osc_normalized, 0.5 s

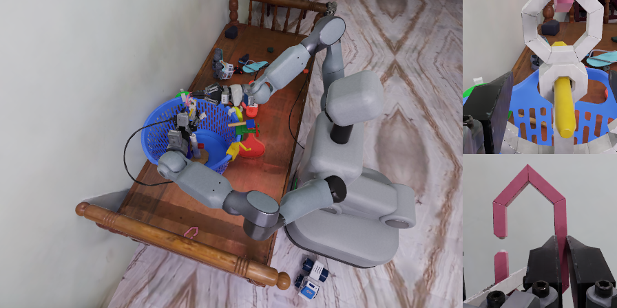R 604 38 494, 84 51 19, 8 -45 89, 6. L 613 49 415, 19 -97 -13, -98 -18 -3, 54. Camera 241 638 1180, 16 -49 -86, -95 -31 0

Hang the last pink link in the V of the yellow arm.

[0.000, 0.000, 0.000, 0.000, 0.000, 0.000, 1.00, -0.090, 0.399, 0.018, 0.057, -0.016, -0.018, -0.10]
